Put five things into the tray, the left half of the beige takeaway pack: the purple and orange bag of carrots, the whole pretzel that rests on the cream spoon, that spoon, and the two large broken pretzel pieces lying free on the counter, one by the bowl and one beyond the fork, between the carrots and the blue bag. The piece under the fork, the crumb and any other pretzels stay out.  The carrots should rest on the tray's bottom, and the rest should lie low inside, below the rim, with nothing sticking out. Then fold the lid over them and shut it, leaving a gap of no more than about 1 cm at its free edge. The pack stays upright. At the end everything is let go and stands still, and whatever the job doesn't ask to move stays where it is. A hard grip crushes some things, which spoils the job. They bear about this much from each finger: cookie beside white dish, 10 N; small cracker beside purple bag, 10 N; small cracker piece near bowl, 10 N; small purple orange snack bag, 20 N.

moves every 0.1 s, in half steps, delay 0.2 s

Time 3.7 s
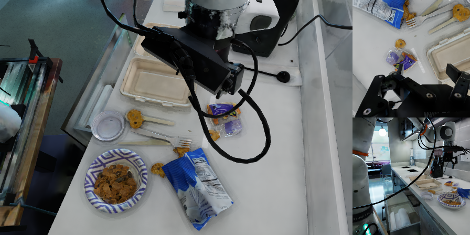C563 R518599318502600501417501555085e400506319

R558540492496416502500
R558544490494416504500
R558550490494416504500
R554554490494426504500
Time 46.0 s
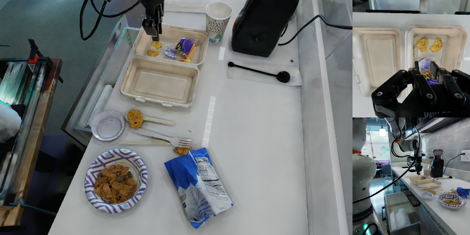C563 R486612370501600501522499598026e383497331

R485504344
R489502346500496500500
R491502346
R493512348
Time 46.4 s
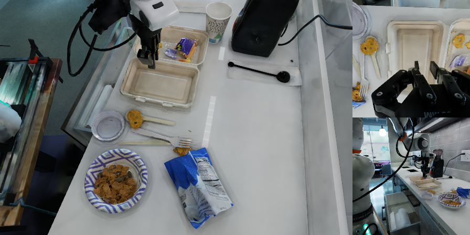C563 R484613345499600500520500598026e379495325

R495520350500496498500
R498546384
R500566414
R504572456
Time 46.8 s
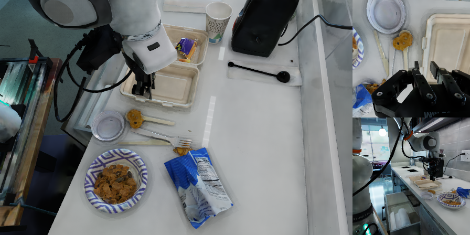C563 R482615321499600500519500598026e378494320

R508574480
R512560494
R514544498
R516526498
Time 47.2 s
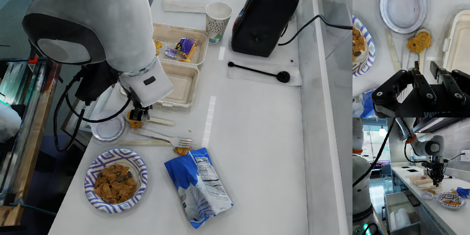C563 R481625315499600501518499598026e381495319

R514514500
R514508500
R514506500
R514506500
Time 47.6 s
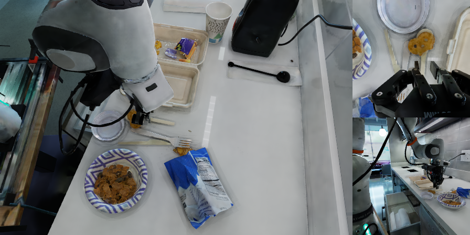C563 R481627315499600500518500598026e383496320

R514506500
R512506500
R512506500
R510504500
R508502502
R504500502
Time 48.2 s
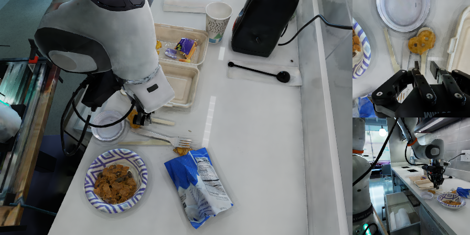C563 R482628315500600500518500598026e384496320

hold
hold
hold
hold
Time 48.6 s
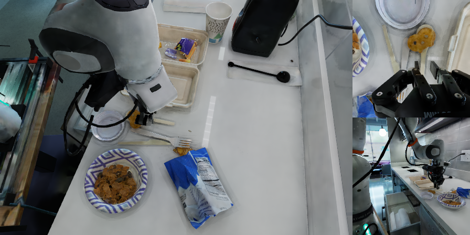C563 R483628315500600500518500598026e385497320

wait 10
R498504498
R498508498500504500500
R498516498
R496522498
R498528496
R500524496
R504526496
R506526496
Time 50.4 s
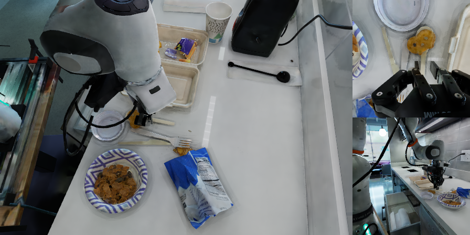C563 R482630315499600500519500598026e385497320

R506526496
R506524496
R506520496
R506516498
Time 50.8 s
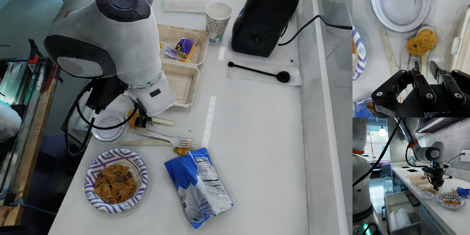C563 R482632315498600500520500598026e387498321

R506512498500500498474
R506510498500500498474
R506510498500500496478
R506510498500498496487
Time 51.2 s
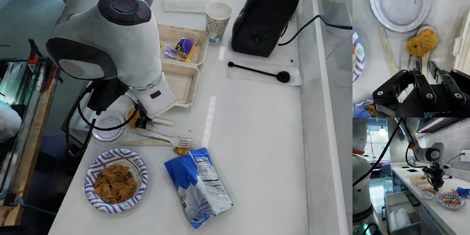C563 R482633315498600500520500598013e387498321

R504510498500498498491
R502510498500498498491
R500510496500500500491
R500510496
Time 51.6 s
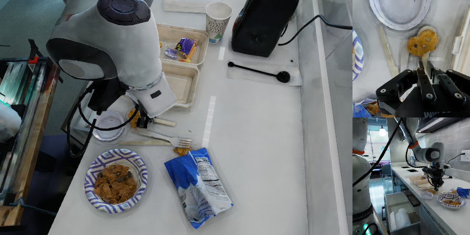C563 R483633315499600501520500598010e387498321

R498510496
R498510498
R498510498
R498510498
R498510498
R498510498
R498510498
R498510498
R498510498
R498510498
R498510498
R498498498
R498486498
R498462498
R498438498
R498404506
R498376514
R500372548498498502491
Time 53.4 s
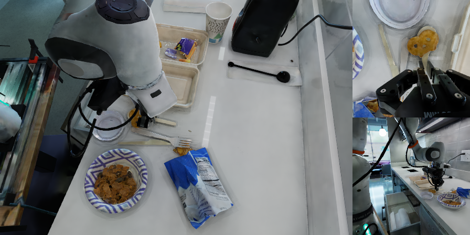C563 R484630315501600501520499598009e385497320

R504380580496498502491
R506414614494496504491
R511446632494496504491
R515470638492496506491
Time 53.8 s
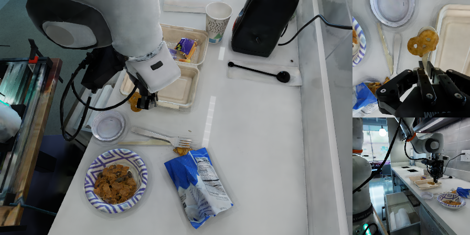C563 R486615325502600503517497599009e380495321

R519482634492496506491
R525488630492494506491
R531490628492494504491
R533488628492496504491
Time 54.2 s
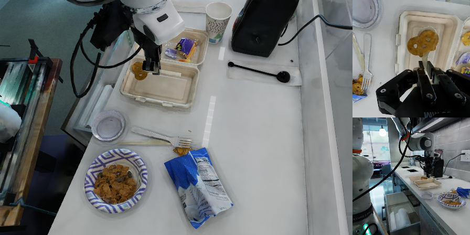C563 R488612349501600504511496599009e381496325

R535488628492496504491
R535486630490496504491
R535486632490496504491
R534490618490500504491
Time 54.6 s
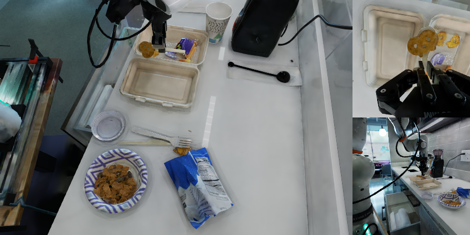C563 R491613370501600504506496600009e387499331

R532492602490502502491
R528498574490504502491
R524502552490504502491
R520502526490504502491
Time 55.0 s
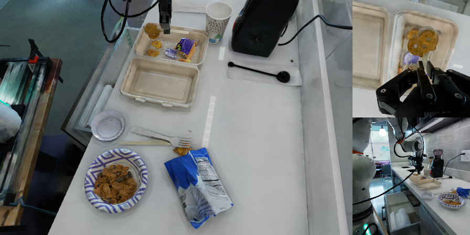C563 R494614389500600504504495600009e393504338

R516500510490504502491
R510492500490504502491
R506486496490504502491
R504480494490504500491
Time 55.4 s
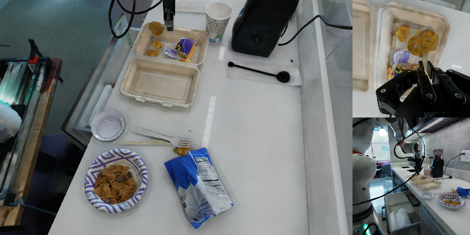C563 R496617393500600504503496600009e396507340

R502478494490504500491
R502478494490504500491
R502480494490506500491
R500482496492504500491
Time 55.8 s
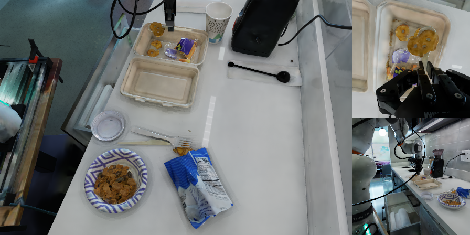C563 R497617393500600503504497600009e396507341

R500488496494502500491
R500494496
R500498494
R500500496
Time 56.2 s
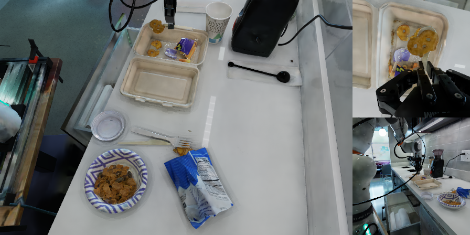C563 R497615393500600500505500600009e396507341

hold
hold
hold
hold
